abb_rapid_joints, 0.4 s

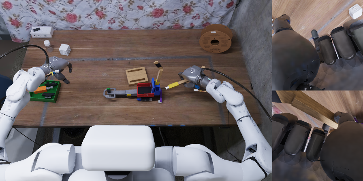R joints -69 -69 3 -105 -38 26 15, 527 -297 142, 26 3 -97, -92 -30 -25, 13, tips -49 -152 232, -48 -174 232, -23 -145 131, -4 -146 130, 13 -153 123. L joints 72 67 -20 -121 24 -4 -41, 495 326 228, 0 0 -100, 100 2 0, 56, tips -67 140 220, -67 207 219, -29 158 121, -10 158 117, 5 162 110. Camera -166 -42 1252, 50 1 -87, 1 -100 0
T_ROB_R: MoveAbsJ [-68.7,-68.9,3.4,-105.4,-37.8,26.2,14.9], vmax, fine, tool0;
T_ROB_R: g_MoveTo 12.9;
T_ROB_R: Set_thumb [-49.3,-152.2,231.6];
T_ROB_R: Set_index [-48.2,-173.9,231.9];
T_ROB_R: Set_middle [-23.5,-145.0,131.4];
T_ROB_R: Set_ring [-3.5,-146.0,130.1];
T_ROB_R: Set_little [12.9,-153.0,123.2];
T_ROB_L: MoveAbsJ [71.8,66.7,-19.8,-120.9,23.8,-4.1,-41.1], vmax, fine, tool0;
T_ROB_L: g_MoveTo 56.1;
T_ROB_L: Set_thumb [-66.5,140.2,219.7];
T_ROB_L: Set_index [-66.6,206.5,218.7];
T_ROB_L: Set_middle [-28.5,157.9,121.0];
T_ROB_L: Set_ring [-10.3,158.1,117.3];
T_ROB_L: Set_little [4.6,162.3,110.1];

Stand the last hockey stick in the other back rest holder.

T_ROB_R: MoveAbsJ [-83.3,-67.3,22.0,-119.0,-49.9,29.9,12.7], vmax, fine, tool0;
T_ROB_R: g_MoveTo 0.0;
T_ROB_R: Set_little [12.9,-153.2,123.1];
T_ROB_L: g_MoveTo 58.7;
T_ROB_L: Set_thumb [-66.2,141.1,219.6];
T_ROB_L: Set_index [-66.5,206.2,218.7];
T_ROB_L: Set_ring [-10.3,158.2,117.2];
